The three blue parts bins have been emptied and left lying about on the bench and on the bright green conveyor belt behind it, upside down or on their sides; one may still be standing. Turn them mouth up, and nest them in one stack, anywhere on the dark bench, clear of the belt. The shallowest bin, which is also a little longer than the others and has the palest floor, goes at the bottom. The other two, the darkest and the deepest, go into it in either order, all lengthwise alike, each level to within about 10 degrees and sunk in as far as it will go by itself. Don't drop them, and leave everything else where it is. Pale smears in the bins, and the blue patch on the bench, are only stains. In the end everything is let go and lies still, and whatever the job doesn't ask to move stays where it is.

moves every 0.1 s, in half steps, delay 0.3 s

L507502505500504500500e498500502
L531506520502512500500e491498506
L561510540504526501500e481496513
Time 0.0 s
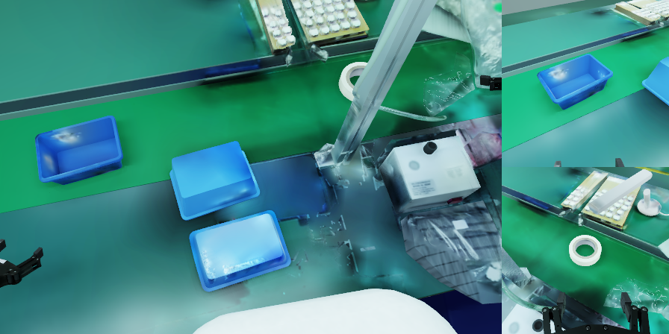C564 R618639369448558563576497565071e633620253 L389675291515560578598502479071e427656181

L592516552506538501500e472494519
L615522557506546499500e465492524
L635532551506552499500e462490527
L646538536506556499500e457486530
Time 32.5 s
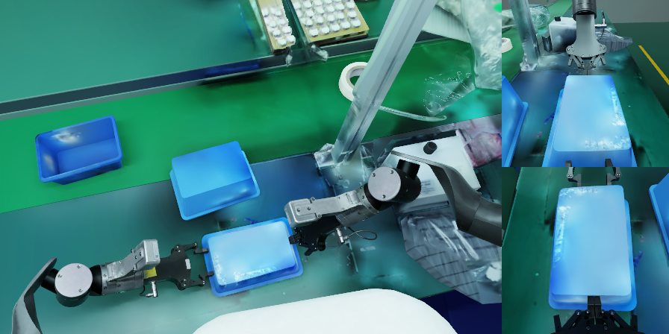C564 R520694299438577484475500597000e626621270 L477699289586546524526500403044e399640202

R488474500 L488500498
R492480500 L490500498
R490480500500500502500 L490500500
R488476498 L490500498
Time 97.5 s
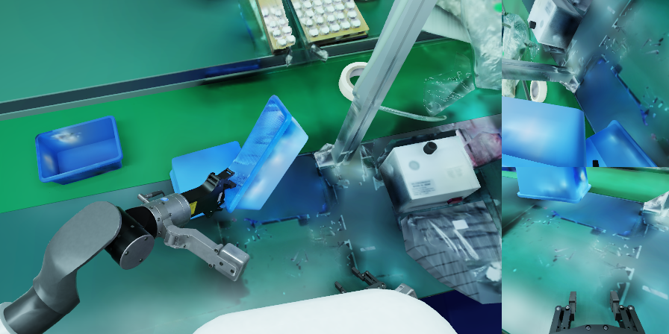C564 R551705281446541573580500559044e611620183 L487669324555560558470579447010e397636225

L381508528531486520490e511520423
L367520511525486527490e511516421
L360530495522488533490e512508419
L356542478515490538490e512500417
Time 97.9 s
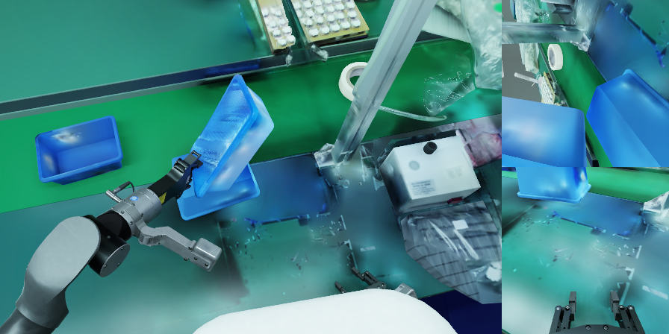C564 R551705281446541573580500559044e611620183 L466667333543548577463587467010e399640213

L353550461508494542490e512492417
L356554446501496545490e511484421
L358558434495496546490e511478425
L366558423489500547490e509474431
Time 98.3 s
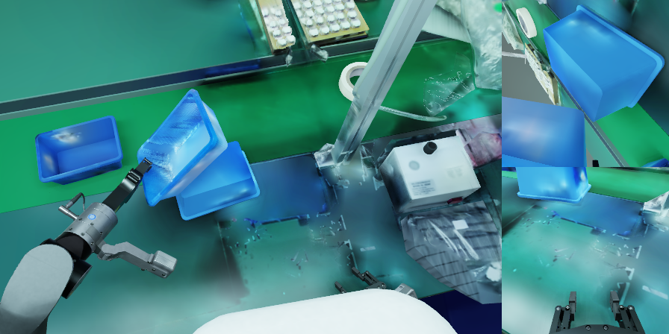C564 R551705281446541573580500559044e611620183 L438673330526545585441577477010e401641197

L375556419485502544490e508470438
L386550417482502539490e507468444
L398544419481502535490e505468452
L411534426482502531490e505470462
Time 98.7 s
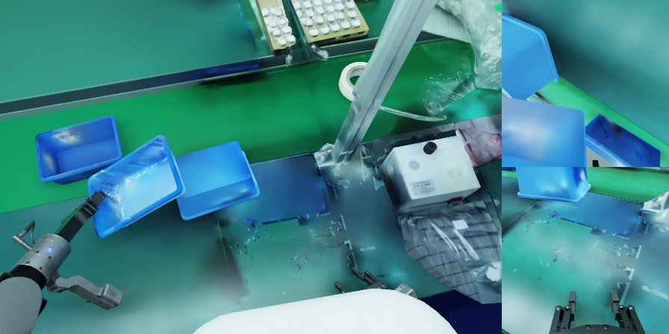C564 R551705281446541573580500559044e611620183 L411683316509556583418552474010e403637183

L427526437483502523490e504474470
L448518451487502516490e502480478
L467510471492500511490e500488488
L488506488e501494494
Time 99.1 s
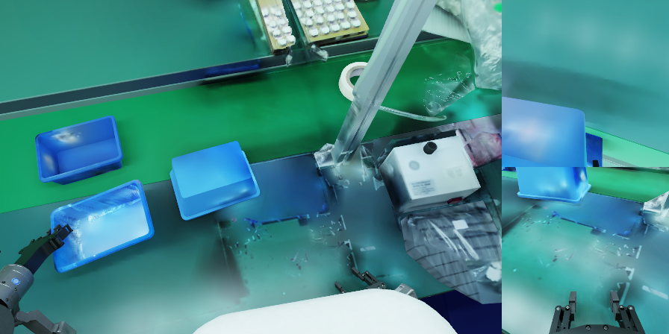C564 R551705281446541573580500559044e611620183 L393690301498566575409529472010e404631175

L496502497
hold
hold
hold
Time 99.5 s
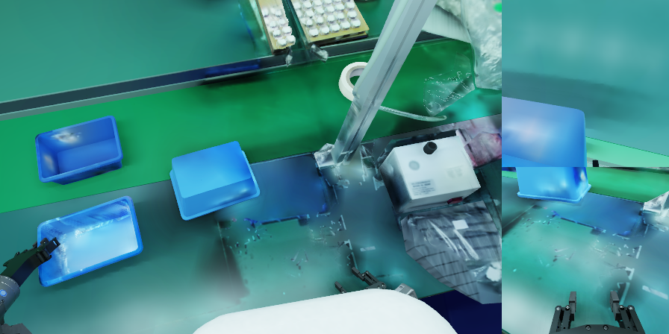C564 R551705281446541573580500559044e611620183 L389692298495569572407523471010e404629173

L498504500502500500490
L498508500504502501490
L500512498
L501514496502500500490
L500512498504502501490
L499512496
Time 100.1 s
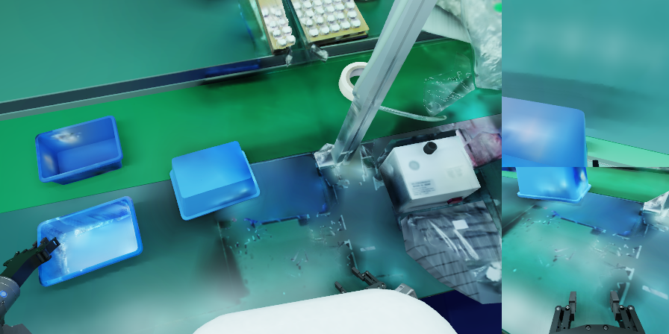C564 R551705281446541573580500559044e611620183 L389692298495568573407523472010e404629173

L499512496504502499490
L500508498
L499512496
L498512498
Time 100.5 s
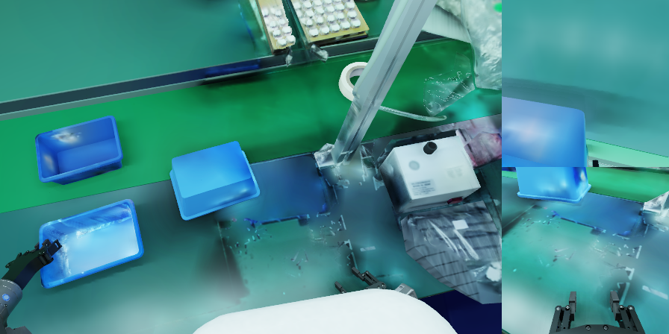C564 R551705281446541573580500559044e611620183 L389694298496565576406524475010e404629173

L500512500
L500510502
L500508502
L500510502
